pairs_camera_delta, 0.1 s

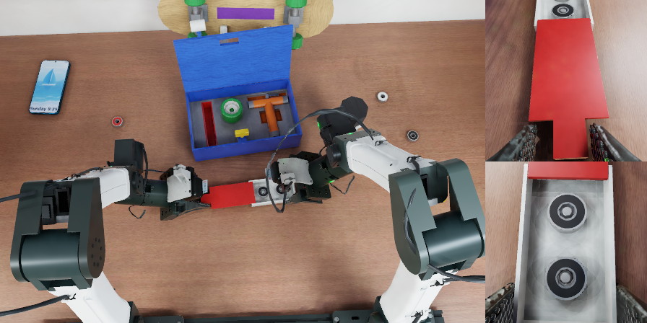R 104 60 916, -57 37 74, -14 -92 36, 57. L -89 79 905, 83 13 55, 9 93 -35, 37. Camera 891, -1 -37 -93

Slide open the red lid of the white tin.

R: position x=+1 y=-1 z=+0 rotation rx=-0.2 ry=+0.9 rz=+0.5 grip=-41 | L: position x=-1 y=+4 z=+3 rotation rx=-1.5 ry=-1.2 rz=-0.4 grip=+1
